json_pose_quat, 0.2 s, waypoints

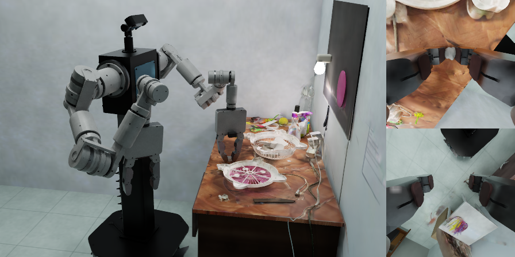R 269 -444 93, -10 2 -99, 68 73 -5, 101. L 492 122 10, 0 1 -100, -85 -53 0, 35. Camera 947 -1678 862, -32 88 -34, 94 34 0
{"right": {"position": [0.269, -0.444, 0.093], "rotation": [0.050, -0.367, -0.929, 0.006], "gripper": 0.101}, "left": {"position": [0.492, 0.122, 0.010], "rotation": [0.005, -0.875, 0.484, 0.003], "gripper": 0.035}}

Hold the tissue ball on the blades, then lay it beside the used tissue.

{"left": {"gripper": 0.021}}
